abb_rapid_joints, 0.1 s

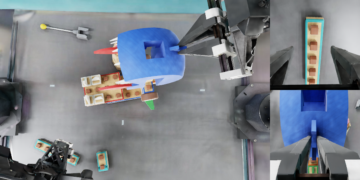R joints -34 -21 12 -147 -65 132, 114 -118 357, -11 72 -68, 99 16 1, 6. L joints -31 -2 35 0 42 -12, -166 197 79, -3 -1 -100, -95 31 2, 51. Camera -13 -23 721, 12 0 -99, 2 -100 0
T_ROB_R: MoveAbsJ [-34.2,-20.7,11.9,-146.7,-64.7,131.5], vmax, fine, tool0;
T_ROB_R: g_MoveTo 5.9;
T_ROB_L: MoveAbsJ [-30.8,-1.8,34.9,-0.2,41.6,-12.3], vmax, fine, tool0;
T_ROB_L: g_MoveTo 50.6;

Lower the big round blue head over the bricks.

T_ROB_R: MoveAbsJ [-33.2,-20.2,11.1,-146.5,-64.8,131.6], vmax, fine, tool0;
T_ROB_R: g_MoveTo 0.0;
T_ROB_L: MoveAbsJ [-31.1,0.2,36.2,-0.3,39.5,-11.0], vmax, fine, tool0;
T_ROB_L: g_MoveTo 49.1;
